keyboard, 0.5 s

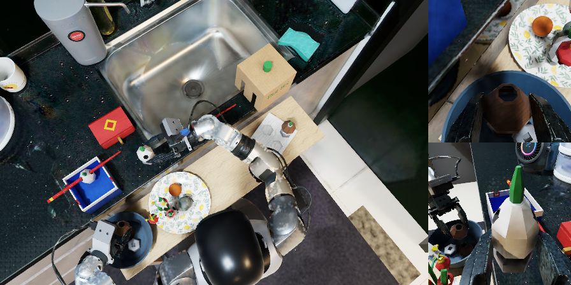R -175 915 262, -92 10 -38, -38 2 93, 38. L -265 1064 84, 31 61 73, 92 -2 -38, 43. Camera 1070, 0 95 30, 100 0 0

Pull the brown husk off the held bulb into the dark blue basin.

R> f1 x38 L> f31 s2 k1 x43
